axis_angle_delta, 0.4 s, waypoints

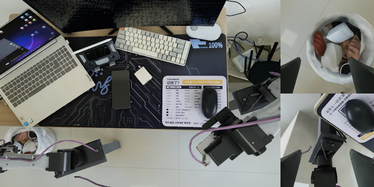R -70 -200 877, 3 -1 -100, 94 35 2, 86. L 129 907 424, -8 70 -71, 98 18 7, 87. Camera -4 7 1724, 17 6 -98, -32 -94 -12

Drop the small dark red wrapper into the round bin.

done
